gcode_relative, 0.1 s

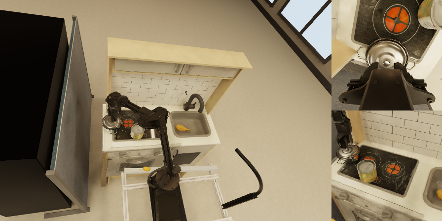R 325 231 146, 0 1 -100, -92 -40 -1, 31. Camera -218 234 968, 57 -27 -78, -11 -96 25

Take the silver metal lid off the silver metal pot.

G91 G1 X-0.3 Y-0.2 Z-0.4 A0.0 B0.0 C0.0 S30.0
